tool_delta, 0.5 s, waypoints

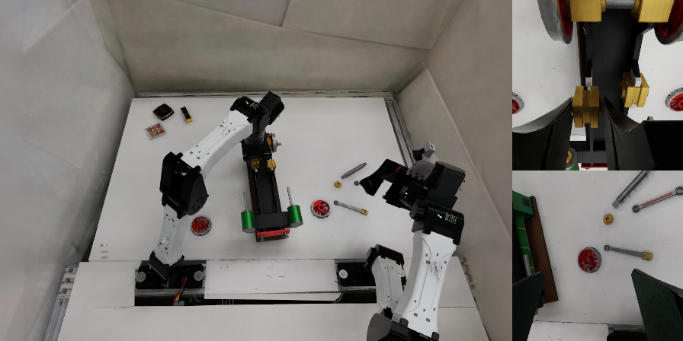R 338 727 377, -19 58 79, 89 45 -12, 95. L -8 792 508, -3 97 25, 99 0 12, 30. Camera 953, 0 86 51, 100 0 0

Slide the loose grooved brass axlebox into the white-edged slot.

R500500500500500500500 L495503506499499502487
